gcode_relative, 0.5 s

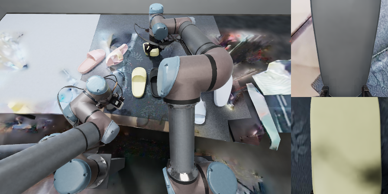R 761 -48 88, -5 -2 -100, 23 -97 1, 74. L 363 236 67, 14 13 -98, 58 -82 -2, 50. Camera 78 3 764, 44 1 -90, 2 -100 0

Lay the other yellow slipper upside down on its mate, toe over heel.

T1 G91 G1 X-1.2 Y0.1 Z33.3 A0.0 B0.2 C0.0 S33.3
T2 G91 G1 X0.0 Y0.0 Z0.0 A0.0 B0.0 C0.0 S50.2
